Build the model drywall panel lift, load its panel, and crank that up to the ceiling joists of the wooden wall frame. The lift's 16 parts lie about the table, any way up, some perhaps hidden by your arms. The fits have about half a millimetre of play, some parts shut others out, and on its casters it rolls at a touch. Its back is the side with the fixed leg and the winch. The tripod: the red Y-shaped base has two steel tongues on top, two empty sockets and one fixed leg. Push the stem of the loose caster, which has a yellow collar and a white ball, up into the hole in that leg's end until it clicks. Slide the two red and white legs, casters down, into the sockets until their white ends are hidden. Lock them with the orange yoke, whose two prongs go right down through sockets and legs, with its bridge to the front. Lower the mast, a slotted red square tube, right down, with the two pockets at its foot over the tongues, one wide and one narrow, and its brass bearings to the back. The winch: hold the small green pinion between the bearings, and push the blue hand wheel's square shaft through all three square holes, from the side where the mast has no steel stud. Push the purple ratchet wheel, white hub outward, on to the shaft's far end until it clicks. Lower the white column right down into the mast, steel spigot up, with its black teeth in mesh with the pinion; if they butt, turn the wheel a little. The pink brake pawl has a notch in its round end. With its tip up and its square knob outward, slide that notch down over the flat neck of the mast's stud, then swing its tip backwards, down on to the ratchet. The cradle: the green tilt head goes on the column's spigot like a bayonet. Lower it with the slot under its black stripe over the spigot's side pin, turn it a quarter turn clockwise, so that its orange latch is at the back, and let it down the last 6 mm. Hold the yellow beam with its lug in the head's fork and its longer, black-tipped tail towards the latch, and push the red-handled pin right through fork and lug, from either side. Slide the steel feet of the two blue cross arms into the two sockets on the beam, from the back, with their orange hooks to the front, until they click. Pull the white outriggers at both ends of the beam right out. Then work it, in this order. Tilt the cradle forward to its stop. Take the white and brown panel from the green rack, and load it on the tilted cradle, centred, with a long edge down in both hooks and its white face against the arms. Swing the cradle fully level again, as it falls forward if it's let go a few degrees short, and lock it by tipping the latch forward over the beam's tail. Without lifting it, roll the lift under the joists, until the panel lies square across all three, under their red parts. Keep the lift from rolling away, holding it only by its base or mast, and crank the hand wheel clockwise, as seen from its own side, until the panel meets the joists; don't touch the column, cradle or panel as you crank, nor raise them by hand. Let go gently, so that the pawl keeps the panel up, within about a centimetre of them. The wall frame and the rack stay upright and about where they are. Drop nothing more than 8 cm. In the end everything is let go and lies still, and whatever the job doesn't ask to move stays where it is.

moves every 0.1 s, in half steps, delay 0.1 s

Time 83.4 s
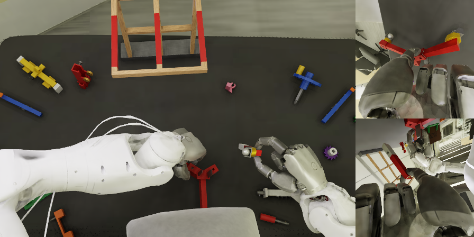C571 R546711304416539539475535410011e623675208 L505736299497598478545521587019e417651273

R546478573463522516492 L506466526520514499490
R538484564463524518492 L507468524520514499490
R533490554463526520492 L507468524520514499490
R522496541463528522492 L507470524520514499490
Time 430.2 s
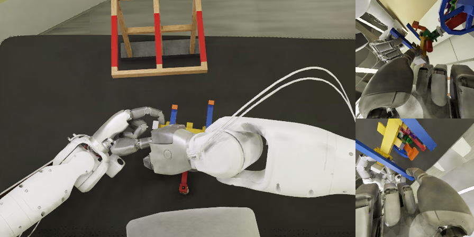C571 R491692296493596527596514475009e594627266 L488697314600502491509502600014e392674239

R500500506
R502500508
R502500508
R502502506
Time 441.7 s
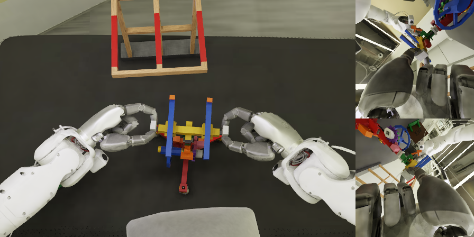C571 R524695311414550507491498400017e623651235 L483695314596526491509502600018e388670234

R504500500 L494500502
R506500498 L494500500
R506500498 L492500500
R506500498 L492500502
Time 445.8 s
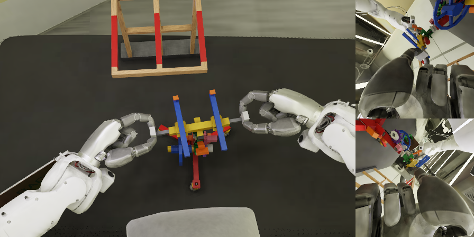C571 R536695319415549484517497402017e621650241 L483695310596525514485502599018e385668227

R504500506 L500500500500496500490
R504500504500496500490 L502500500500494500490
R504500506 L502502500
R504500508500496498490e496514504 L502502500500494500490
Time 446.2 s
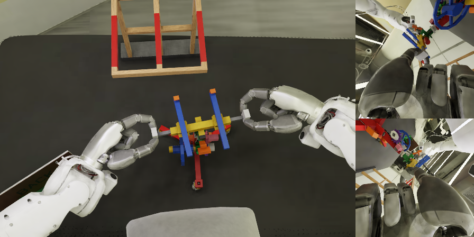C571 R536695320415549481520497402017e620650242 L484695310595525516482502598018e385668227

R504500508500494498490e496516504 L504500498500494502490
R504502506 L502500498500494500490
R504500506500496500490 L502500498
R504500504
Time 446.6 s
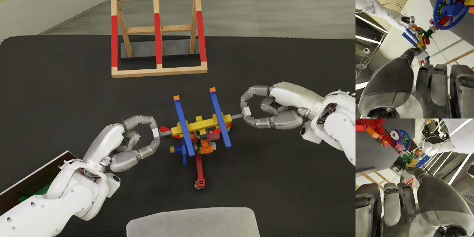C571 R537695322416550478524497403017e619652243 L485695309595525520479502598018e385669227

hold
hold
hold
R502500500500500500518
R502500500500500500518
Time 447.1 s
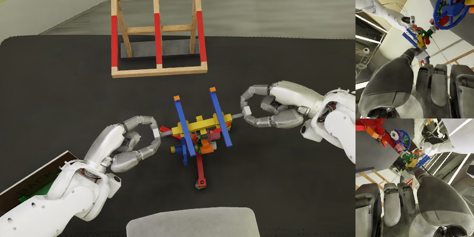C571 R537695322416550477524497403017e619652244 L485695309595525520478502598018e386669227

R502500502500500500512
hold
hold
hold
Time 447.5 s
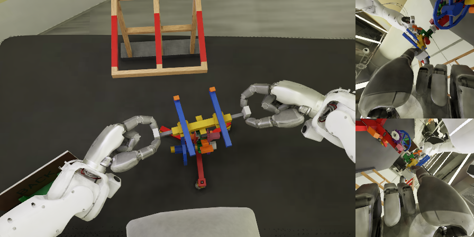C571 R538695322416550478524497403029e619652244 L485695309595525521478502598018e386669227

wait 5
R510494503 L500500502498498500490
R520488505
R522488505
R520490505 L500500500496500500490
R514492503
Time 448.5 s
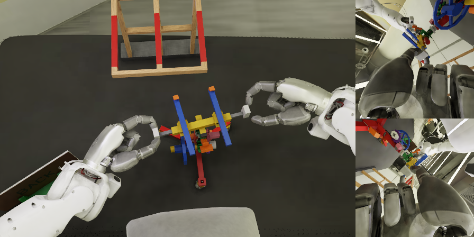C571 R541693323416550477524497403029e619652243 L485695310594525521477503597018e386669227

R512492503 L500500502492500500490
R514492503 L500498502488500499490
R514492505e502512492 L500498502488500499490
R510496503e502514492 L500500502490500499490
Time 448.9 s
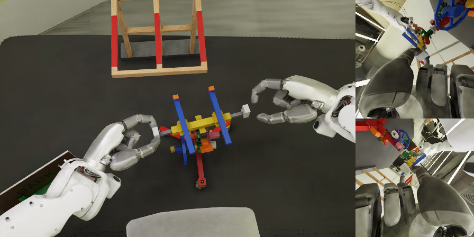C571 R544690324416550477525497403029e620651242 L485695310595526520477509597018e385668227

R506502500 L500498504480500497490
L500496506468500496490
L500496508466500496490
L500498508466500496490
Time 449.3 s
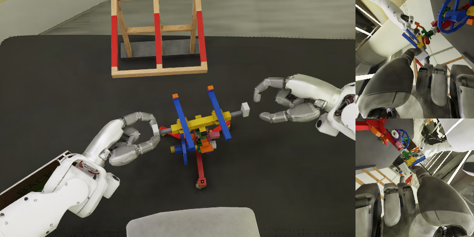C571 R545690324416550477524497403029e620653242 L485694311595527515478526594018e385666228

L498498508464500496490
L498496508464500496490
L500498504480500497490
Re500514494 L500500504484502497490
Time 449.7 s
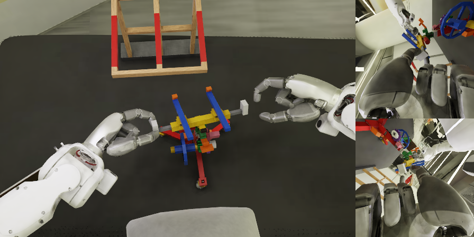C571 R545690324416550477524497403029e620653242 L484694313596527509479549585018e385665229

Re500516494 L500498506474502496490
R500504498 L500498504478500497490
L500500504478500497490
L500500506474500496490
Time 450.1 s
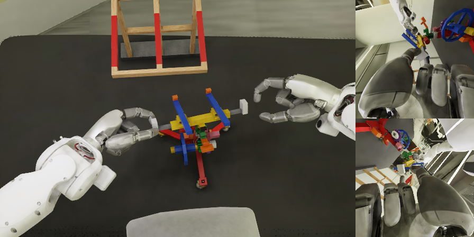C571 R545690324416550477524497403029e620654241 L484694314597525504480562576018e385666231

L500498506478500497490
L500500504478500497490e501486518
L500500504474502496490e503484520
L500498504482502499490
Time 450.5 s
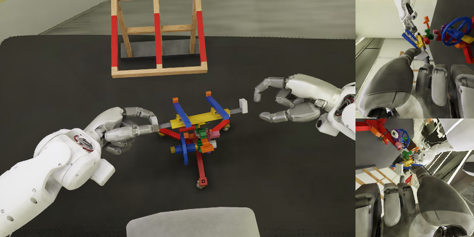C571 R545690324416550478524497403029e620655241 L484694315597523500482576563018e386665234

L502500504486500499490
Re500512496 L500500504482500497490
Re500514496 L500500502484500497490e501484514
L500500502486500499490e499478514
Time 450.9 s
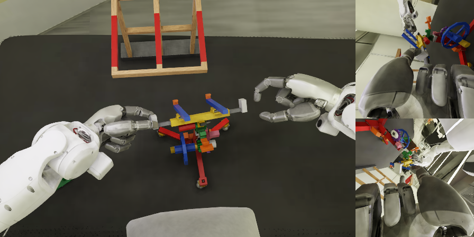C571 R545690324416550478524497403029e620656241 L484695316598521497483582554018e387665236

L498498504486500499490
L500500502486502497490
L502500498492502500490
Le498488504
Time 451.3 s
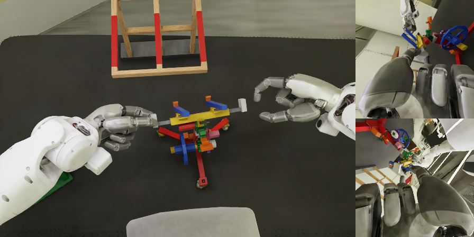C571 R545690324416550478524497403029e620656241 L484695317598520495485588545018e387662239

Le498490502
hold
hold
hold
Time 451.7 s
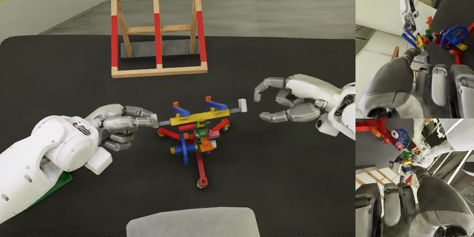C571 R545690324416550478524497403029e620657241 L484695317598520495484588545018e387662239

hold
hold
hold
hold
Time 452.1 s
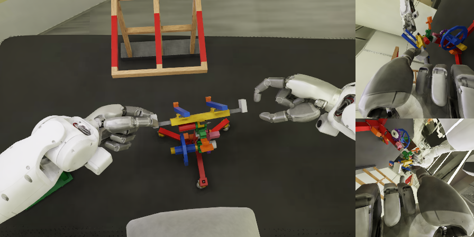C571 R545690324416550478524497403029e620657241 L484695317598520495484588545018e387661239

hold
L500500500500500500517
L500500500500500500517
L500500500500500498514
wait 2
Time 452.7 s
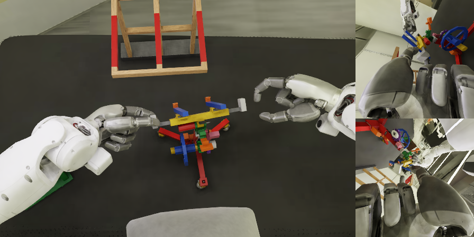C571 R545690324416550478524497403029e620657241 L484695317598519494485588545029e387661239

hold
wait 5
L474496500502500504500
L450492501504500506500
L438494496509500515500
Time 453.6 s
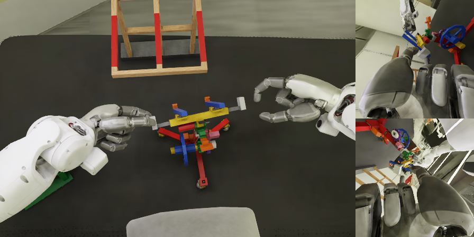C571 R545690324416550478524497403029e620657241 L482694317598520494484588545029e387660238

L434498492513502523500
L430510490518506531500
L427520490522510537500e486458465
L424534493522514535500e490466471
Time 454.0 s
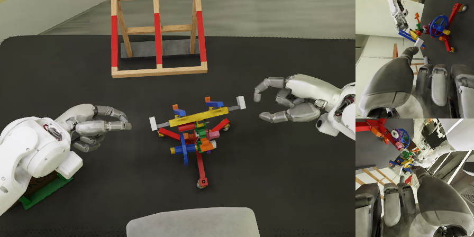C571 R545690324416550478524497403029e620657241 L465696315591541495469577556029e382653230

L420542499522518533500
L418552501518520527500
L418554503517522523500
L416542493515518519500
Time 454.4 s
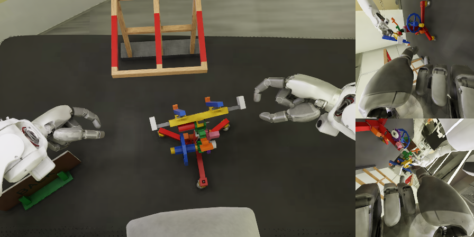C571 R545690324416550478524497403029e620657241 L448705315578562491462558572029e381648224

L415530485513514517500
L416510471513504519495
L418494457513496521495
L421486445512492527500
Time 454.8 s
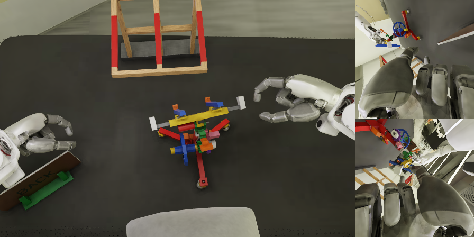C571 R545690324416550478524497403029e620657241 L429710310568573493460544580028e380643216

L424482437510490533500
L424494437510492539500
L424508439509494545500
L425522443507498547500
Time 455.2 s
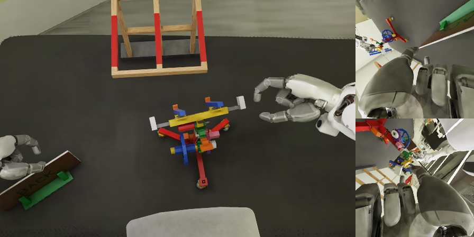C571 R545690324416550478524497403029e620657241 L413708297546589503447525581027e382631200

L427534445505502548500
L460520469502500528500
L492504494
hold
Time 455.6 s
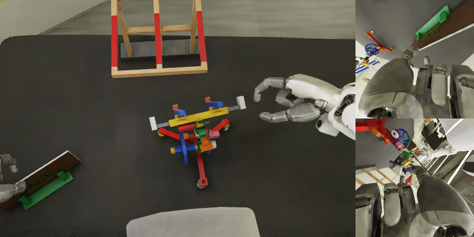C571 R545690324416550478524497403029e620657241 L401713289521598506442508581027e384625194

hold
L502508500504500498500
L504516502
L506516502504502500500
L504514502506502500500
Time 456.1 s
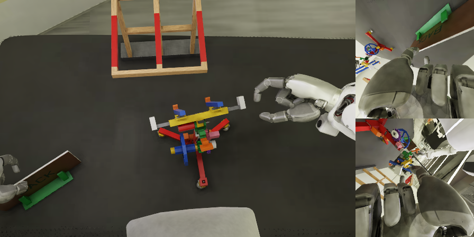C571 R545690324416550478524497403029e620657241 L402715289522597508442506581027e384626194

L504514502
L504512502504500500500
L502510502
L502510500
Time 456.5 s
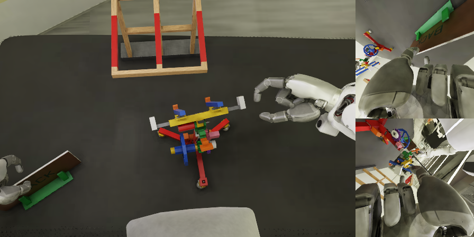C571 R545690324416550478524497403029e620657241 L403717289522597511443503582027e383627196

L502510502502500500500
L502508502
L502508500502500500500
L502508500
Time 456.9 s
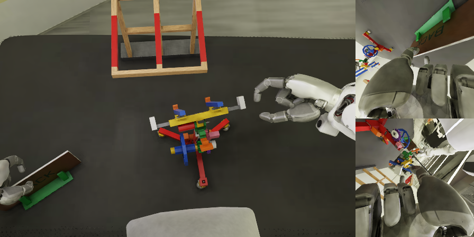C571 R545690324416550478524497403029e620657241 L403719290522597512443502582027e383627197

L502506502502500500500
L500506502
L500508500
L502508502
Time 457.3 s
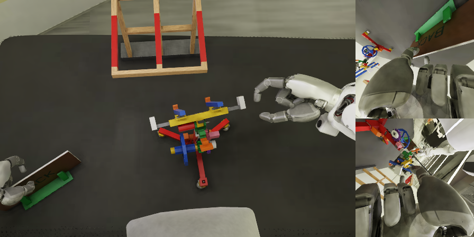C571 R545690324416550478524497403029e620657241 L403721290522597514443502582027e383628198

L502508502502500500500
L502508500
L502506500
L502504502
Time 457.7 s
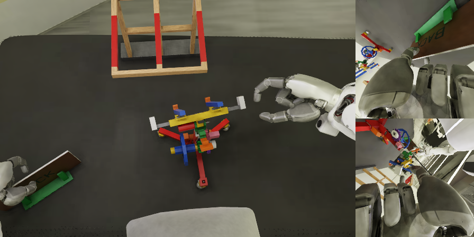C571 R545690324416550478524497403029e620657241 L404722290522596514443501582027e382629199

L500502502500500500485
L500502500500502500485
hold
hold
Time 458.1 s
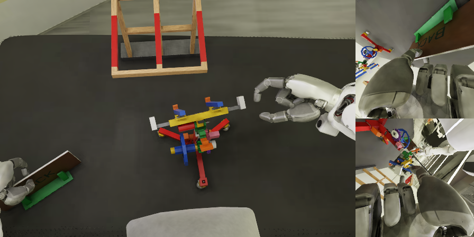C571 R545690324416550478524497403029e620657241 L404723290522596514443501582011e382629199

hold
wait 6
L500500500500500500489
L500500500500500500489
hold
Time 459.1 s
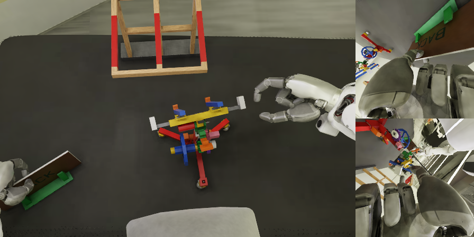C571 R545690324416550478524497403029e620657241 L404723290522596514443501582004e382629199

hold
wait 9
L500484500
L500468500
L500456500
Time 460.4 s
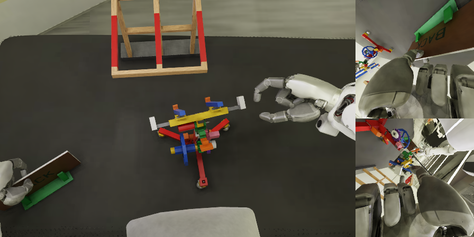C571 R545690324416550478524497403029e620657241 L404721290522597514443501582004e383628198

L500452500
L500448502
L500444502
L498468500
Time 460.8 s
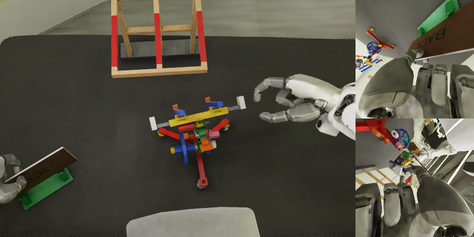C571 R545690324416550478524497403029e620657241 L404710290522597514443501582003e385625193

L498492500
hold
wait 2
R485490487510496499495 L508506506487502489500
R470480472520494499495 L515514515471504478500
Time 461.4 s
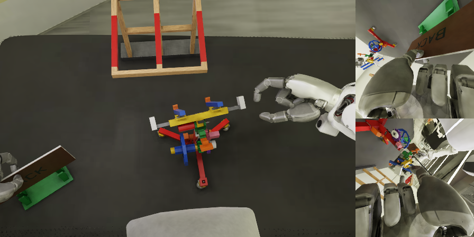C571 R544690324416550478525499403029e620656240 L404708290524596512444504583003e385625192

R468474468522492499500 L519516517469504476500
R468474468522492497500 L519516515470504474500
R468474468522494497500 L521518513468504474500
R468474468522494499500 L525518514467504476500
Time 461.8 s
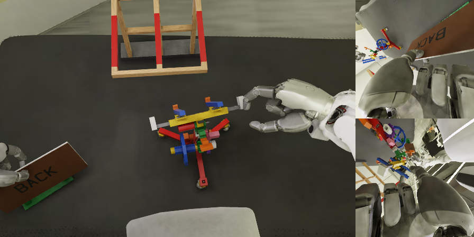C571 R537685316418555482531514406027e622655237 L407711293541590488449534579003e382631201

R468474468524494499500 L529516510467502476500
R466474468526494498500 L532516506467500476500
R468474470526494500500 L536516502467496476500
R468476470526494500500 L540514498467494476500
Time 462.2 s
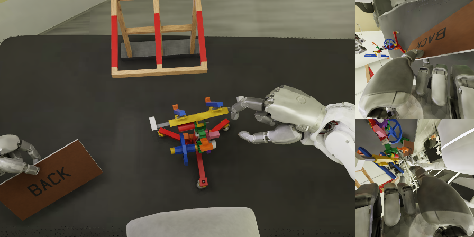C571 R529679309420558488535531412027e623654234 L414715295557575467458561567003e380640212

R466478470526494500500 L544510495469492476500
R466478472526494500500 L549508493469490476500
R465482476526492502500 L551504489469488476500
R465486478528492504500 L553500485472486474500
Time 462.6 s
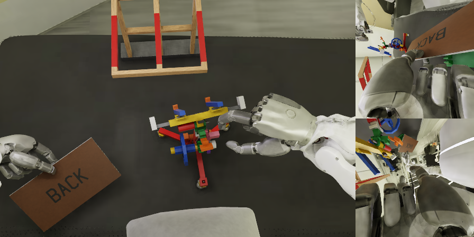C571 R522674303420560496540548422027e624653233 L424717294572553456468582547003e380646220

R461490478528490504500 L553496485474484474500
R461492482526488504500 L553490485473482476500
R463492482524486505500 L553480489476482474500
R463494482524486505500 L555470491474480474500
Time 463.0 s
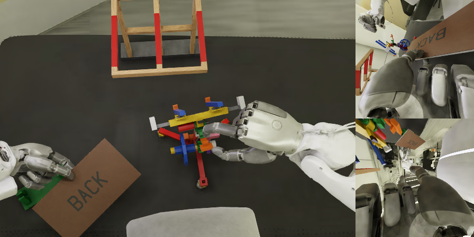C571 R514672298418558502544564437027e622655236 L435716290586528458482595526003e380647222

R463496482526486506500 L555464493474480474500
R463494480526486506500 L559454494472478470500e503468512
R465492478524486505500 L560444496472474464500e502472504
R467492476522486503500 L556440497474474462500
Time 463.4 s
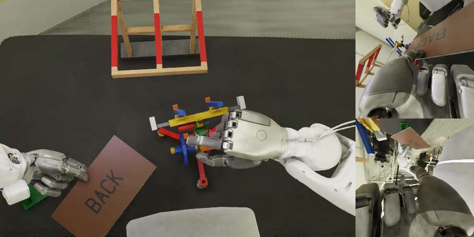C571 R506671294416554504546576455027e619657241 L446709288594504467498600508003e381643224

R470490472522486503500 L546444501480482467500
R470488470522484503500 L542446501482484467500
R472486468522484501500 L540444502484484467500
R472482464522486499500 L540442504486484467500
